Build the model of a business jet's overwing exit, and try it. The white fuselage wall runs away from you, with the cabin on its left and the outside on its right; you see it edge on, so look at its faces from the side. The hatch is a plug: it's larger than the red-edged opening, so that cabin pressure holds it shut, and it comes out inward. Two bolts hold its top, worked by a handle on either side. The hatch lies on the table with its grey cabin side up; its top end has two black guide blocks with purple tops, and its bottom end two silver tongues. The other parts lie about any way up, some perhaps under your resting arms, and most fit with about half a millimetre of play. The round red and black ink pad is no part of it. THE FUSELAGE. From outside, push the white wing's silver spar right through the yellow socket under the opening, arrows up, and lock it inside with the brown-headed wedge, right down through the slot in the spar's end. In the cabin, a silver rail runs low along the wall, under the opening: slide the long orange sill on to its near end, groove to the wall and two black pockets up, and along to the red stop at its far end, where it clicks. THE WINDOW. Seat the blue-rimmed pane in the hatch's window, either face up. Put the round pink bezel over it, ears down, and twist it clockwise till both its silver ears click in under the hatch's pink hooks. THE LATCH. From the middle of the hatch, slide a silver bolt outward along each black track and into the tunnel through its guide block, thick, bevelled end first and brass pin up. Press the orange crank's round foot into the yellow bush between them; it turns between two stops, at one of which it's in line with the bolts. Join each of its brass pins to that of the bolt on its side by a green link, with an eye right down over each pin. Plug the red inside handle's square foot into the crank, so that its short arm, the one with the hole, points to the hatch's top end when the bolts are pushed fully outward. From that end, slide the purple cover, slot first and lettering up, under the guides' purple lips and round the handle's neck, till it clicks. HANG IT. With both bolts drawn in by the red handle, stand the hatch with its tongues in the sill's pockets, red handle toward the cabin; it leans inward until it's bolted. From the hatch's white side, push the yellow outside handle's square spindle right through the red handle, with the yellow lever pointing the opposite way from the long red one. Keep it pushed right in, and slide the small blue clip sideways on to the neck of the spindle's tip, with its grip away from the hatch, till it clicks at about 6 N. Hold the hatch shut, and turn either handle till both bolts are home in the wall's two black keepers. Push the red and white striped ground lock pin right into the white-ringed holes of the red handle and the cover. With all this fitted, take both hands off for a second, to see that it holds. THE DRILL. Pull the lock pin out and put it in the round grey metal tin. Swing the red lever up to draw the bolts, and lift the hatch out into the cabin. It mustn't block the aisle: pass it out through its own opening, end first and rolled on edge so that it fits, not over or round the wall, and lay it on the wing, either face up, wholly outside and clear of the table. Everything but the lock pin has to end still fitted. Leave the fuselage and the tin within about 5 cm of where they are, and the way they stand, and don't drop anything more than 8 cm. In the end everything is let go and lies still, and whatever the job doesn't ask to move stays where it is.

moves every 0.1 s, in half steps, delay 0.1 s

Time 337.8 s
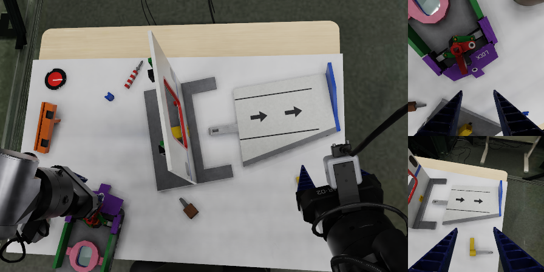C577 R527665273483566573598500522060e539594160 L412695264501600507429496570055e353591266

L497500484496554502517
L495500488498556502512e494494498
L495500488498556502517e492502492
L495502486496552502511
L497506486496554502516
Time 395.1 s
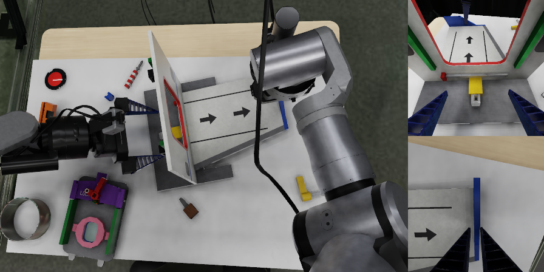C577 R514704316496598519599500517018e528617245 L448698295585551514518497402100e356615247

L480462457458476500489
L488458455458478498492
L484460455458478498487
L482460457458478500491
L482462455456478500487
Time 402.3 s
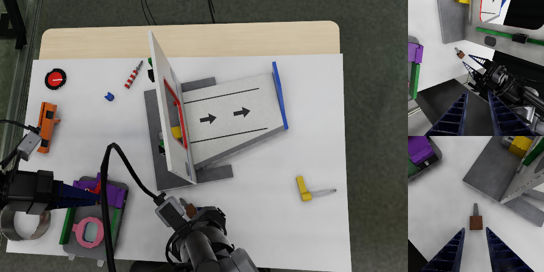C577 R463705251464584540574499567036e520619174 L428664256579561497560423521035e331570249

R496512504
R496510506500502502500
R498510504
R498508506
R498508506
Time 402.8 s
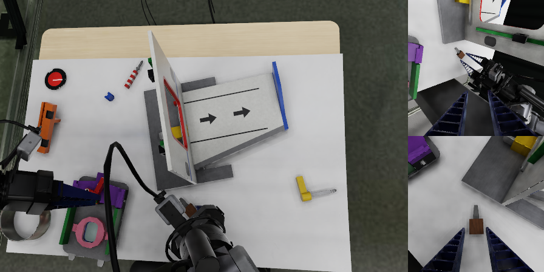C577 R462708251464584540574500567036e519620175 L428664256579561497560423521035e331570249

R498504504
R498506504
R498508504
R498508506
R498508504
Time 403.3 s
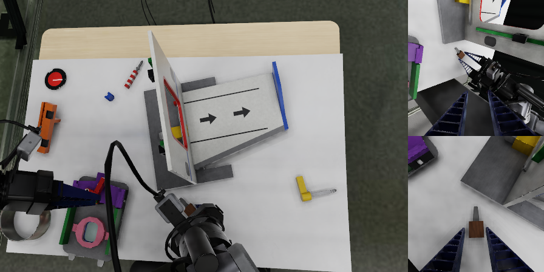C577 R461710252464584540574500567036e518621176 L428664256579561497560423521035e331570249

R496508506
R498508506e509504512
R498508506e511504511
R500506502
hold
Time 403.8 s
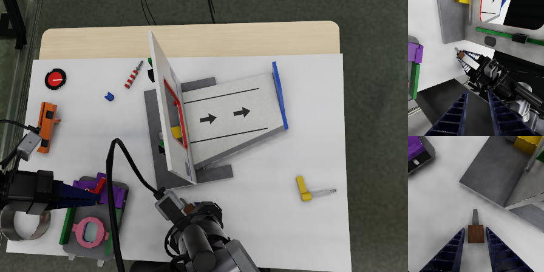C577 R461712253464584540574500567036e519622178 L428664256579561497560423521035e331570249

hold
hold
R502500502502500500464
R500500502502500500464
R502500498500500500478
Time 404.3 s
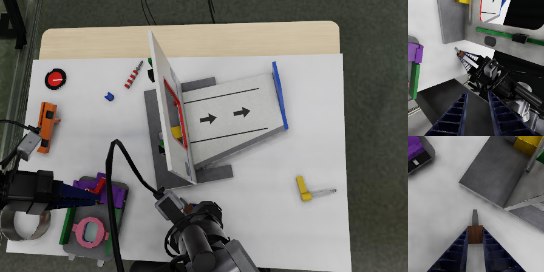C577 R461712254464584541574500567023e519622178 L428664256579561497560423521035e331570249

R502500498500500500478
R500500498500500500478
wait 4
R515482489498500500507
R531464480
R557464473
R572470466498502500500
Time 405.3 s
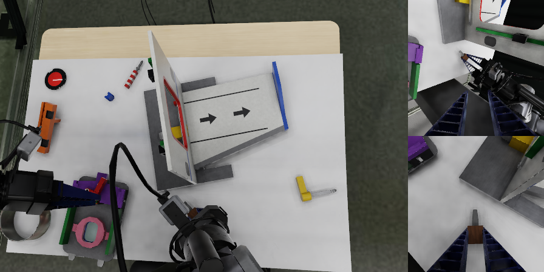C577 R465708250464584540574500567024e523619175 L428664256579561497560423521035e331570249

R589480475496508496500
R592484491494512494500
R586488502492520492500
R579490508490526493500
R557494511486536495500
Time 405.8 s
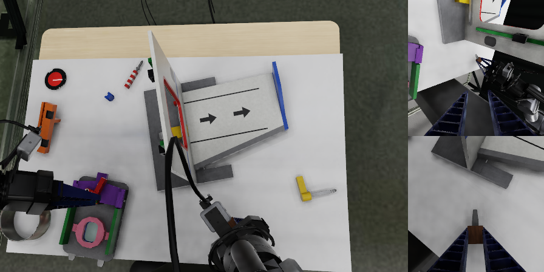C577 R486704246472588538581501558024e533611171 L428664256579561497560423521035e331570249

R545496516484544493500
R535494520484548493500
R535494522484548495500
R533496524484548495500
R535500522484548493500
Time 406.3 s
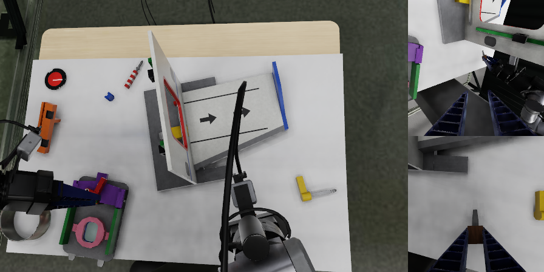C577 R498704249491595531598502520024e524617172 L428664256579561497560423521035e331570249

R523504517486550497500
R513508511490552501500
R504512508490552503500e486520531
R502514506490550503500e500518536
R502514508492546502500
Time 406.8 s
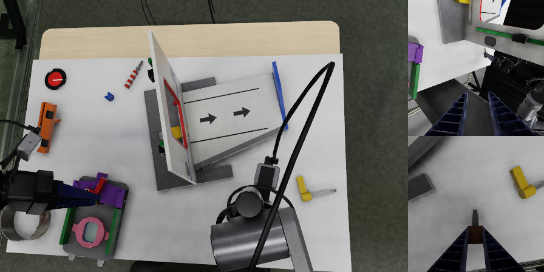C577 R502705252504598520596501473024e514624180 L428664256579561497560423521035e331570249

R500516506490550503500
R502516504490530505500e510512536
R500514504490508506500e544506538
R506514502488498505500
R500514502488498505500
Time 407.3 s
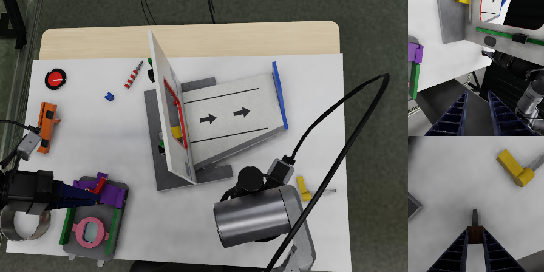C577 R502709252504599509586501449024e515627188 L428664256579561497560423521035e331570249

R502516500488500505500
R502516500488500507500e536500536
R502510500485500511500e544500548
R504502500479498511500
R504502502477500511500
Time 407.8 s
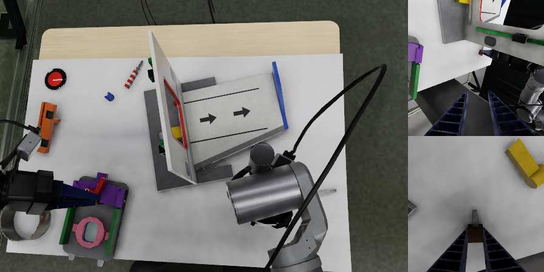C577 R501712252497600497586501449024e521628197 L428664256579561497560423521035e331570249

R504502502477500513500
R504502500477500513500e529494565
R504500500475500513500e531490566
R504500500475500511500
R502502500477500511500
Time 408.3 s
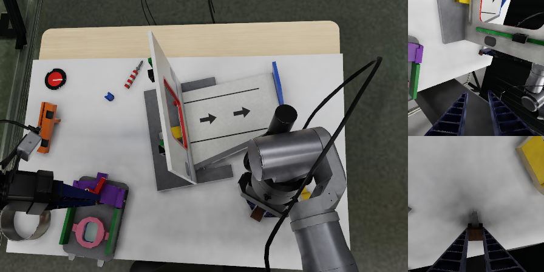C577 R501712251484596475586501450024e526628213 L428664256579561497560423521035e331570249

R502502500477500513500
R502500500475502513500e512482572
R502500500484502507500e514484545
R508502502
hold
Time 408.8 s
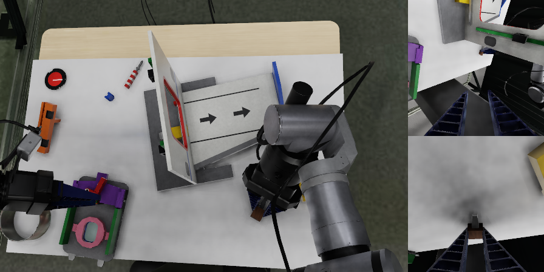C577 R501712251476588459586500449024e527626226 L428664256579561497560423521035e331570249

hold
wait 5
R498474500500500500490 L512508501
R496446500 L524518501
R482446503494516502490 L532524498
R470462504488532503490e524488501 L530526498
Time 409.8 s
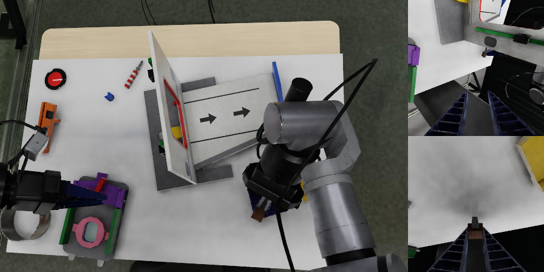C577 R501707251476588458586499449024e528625225 L430665256579561497560423520035e332572251

R460474502484544505490e522488503 L530524498
R462482502482546503490 L530524500
R456484502480548505490 L532524498
R452484502478548505490 L532524498
R452484500478548505490e511498483 L530524498
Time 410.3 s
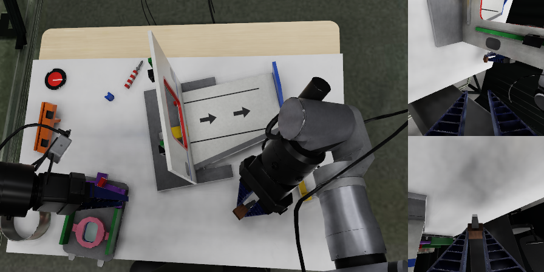C577 R491700252456580459558490419024e531625223 L439672256579561497560423520035e337581255

R452484500480550505490e519496475 L530524500
R460486498480546503490 L530526500
R454484500480548505490 L530524500
R452482504480550505490 L530524500
R454482502480548505490e499502450 L530524498
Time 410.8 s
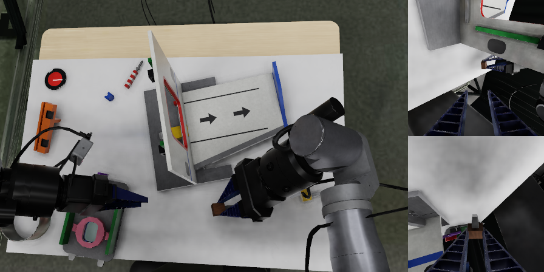C577 R480697252438572469517474405024e531626215 L446678255579561497560423520035e343588258

R454482504480548507490e499500446 L518516499
R456484498480546505490 L506506500
R452482500480548505490
R452482504482548505490
R456482504482548505490
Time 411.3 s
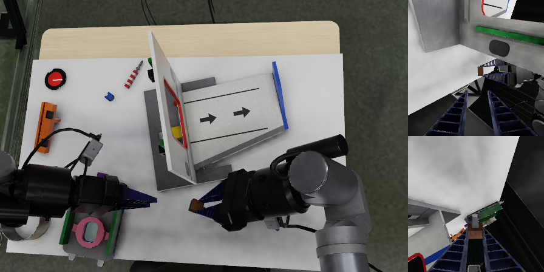C577 R469693253426565485481458411024e528627202 L449680255579561497560423520035e345591259

R456482502480550505490
R472486501488528503490
R490492501498508502490e501496486
R498496504e510496499
hold
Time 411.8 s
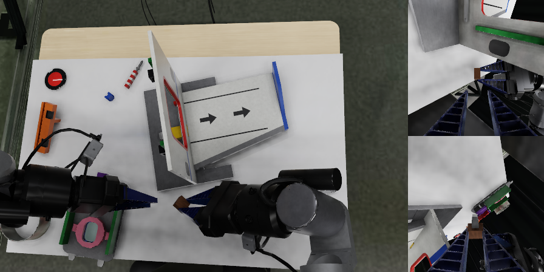C577 R462691254422563501457447427024e521626189 L450680255579561497560423521035e345592259

R498496498
hold
hold
R498496502
R498496502
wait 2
L518514499500500500494
L534526498502500500494
L524518499
L518516501
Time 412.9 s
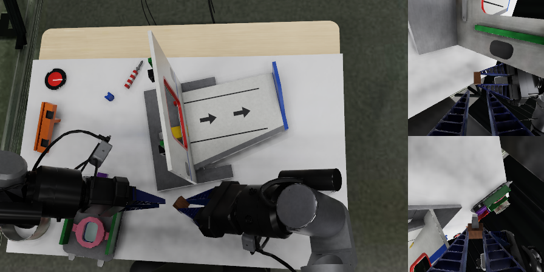C577 R462690254422563501457447427024e522626189 L454683255579561498560423520030e349595260

L522518501
L524516497
L516514499
L514512501
L512510501
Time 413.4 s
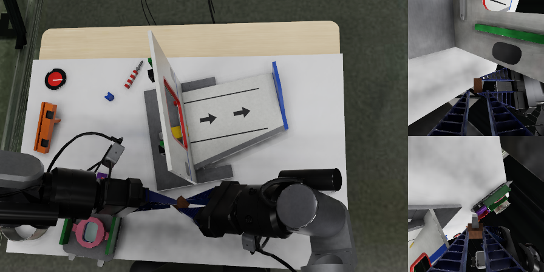C577 R462690254422563501457447427024e522626189 L459687255579561498560422520029e353600260

L506506502
L506506500
L510508499
L512508499
L510508501
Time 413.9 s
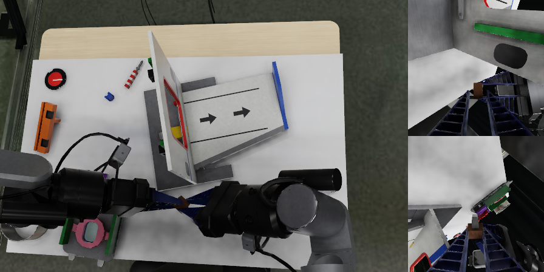C577 R462690254422563501457447427024e522626189 L461689255579561498560422520029e355602260

L504506500
hold
hold
hold
hold
L500500500500502502471
